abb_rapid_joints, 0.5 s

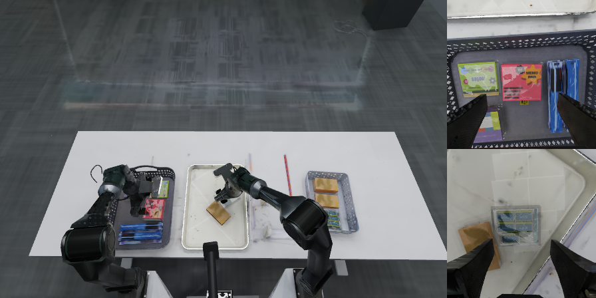R joints 42 109 -73 -5 47 12, 314 -46 73, 18 9 -98, 50 -87 1, 77. L joints 5 91 -55 -14 61 102, 271 275 115, -1 -15 -99, -100 4 1, 89. Camera -84 -18 1031, 54 0 -84, -1 -100 -1
T_ROB_R: MoveAbsJ [41.7,108.6,-72.7,-5.1,46.7,11.9], vmax, fine, tool0;
T_ROB_R: g_MoveTo 76.7;
T_ROB_L: MoveAbsJ [5.1,90.8,-55.3,-13.9,60.7,102.2], vmax, fine, tool0;
T_ROB_L: g_MoveTo 89.5;

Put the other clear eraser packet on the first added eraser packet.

T_ROB_R: MoveAbsJ [42.7,110.1,-75.2,-4.4,45.3,10.7], vmax, fine, tool0;
T_ROB_R: g_MoveTo 77.8;
T_ROB_L: g_MoveTo 88.8;
